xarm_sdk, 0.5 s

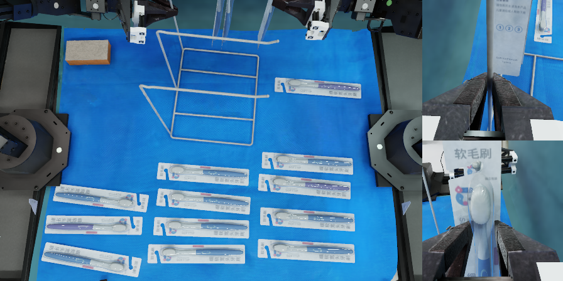R 257 -110 240, 9 100 -2, 100 -9 -2, 18. L 274 104 175, 8 -96 -25, -100 -8 -1, 2. Camera -162 28 768, 24 -1 -97, 0 -100 1
right.set_servo_cartesian([256.8, -109.6, 239.7, -130.9, -88.3, 35.5])
right.set_gripper_position(245)
left.set_servo_cartesian([274.4, 104.1, 174.6, -178.5, -75.3, -87.0])
left.set_gripper_position(28)

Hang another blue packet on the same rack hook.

right.set_servo_cartesian([257.6, -95.5, 230.3, -130.2, -88.5, 34.9])
right.set_gripper_position(67)
left.set_servo_cartesian([274.5, 103.9, 174.7, -178.2, -75.3, -87.3])
left.set_gripper_position(0)
